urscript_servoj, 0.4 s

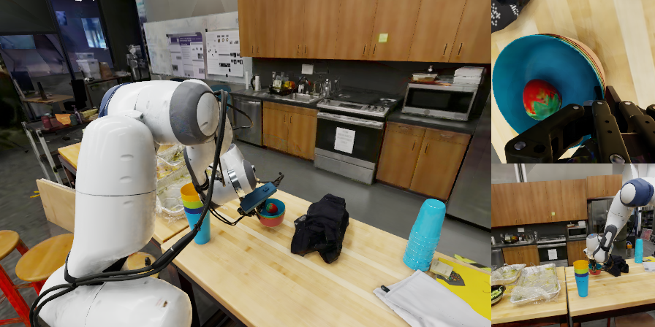R joints 14 21 -6 -127 -37 163 -18, 601 88 65, 31 -16 -94, -81 47 -34, 8. Camera -103 -337 706, 74 50 -45, 53 -84 -6
servoj([0.2445, 0.3735, -0.0994, -2.2203, -0.6439, 2.8426, -0.3133])
rq_move(231)

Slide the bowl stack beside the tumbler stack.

servoj([0.2171, 0.3192, -0.0650, -2.2410, -0.5944, 2.7889, -0.3706])
rq_move(255)
